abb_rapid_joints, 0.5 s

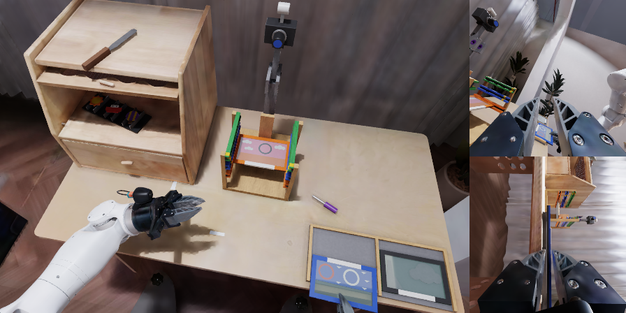R joints -130 -53 83 -72 -71 -15 -63, 251 -326 13, 93 36 0, 0 0 100, 11. L joints 86 -59 -68 -78 -60 -1 -78, 360 58 212, 15 -91 39, -93 1 38, 19. Camera 84 -72 861, 55 9 -83, 15 -99 0
T_ROB_R: MoveAbsJ [-129.6,-52.8,82.6,-71.6,-71.1,-15.4,-62.8], vmax, fine, tool0;
T_ROB_R: g_MoveTo 11.4;
T_ROB_L: MoveAbsJ [86.1,-59.3,-68.4,-78.4,-60.2,-0.8,-78.2], vmax, fine, tool0;
T_ROB_L: g_MoveTo 19.4;

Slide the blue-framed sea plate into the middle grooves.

T_ROB_R: MoveAbsJ [-134.1,-50.9,85.1,-77.9,-69.0,-14.9,-60.4], vmax, fine, tool0;
T_ROB_R: g_MoveTo 0.0;
T_ROB_L: g_MoveTo 20.3;
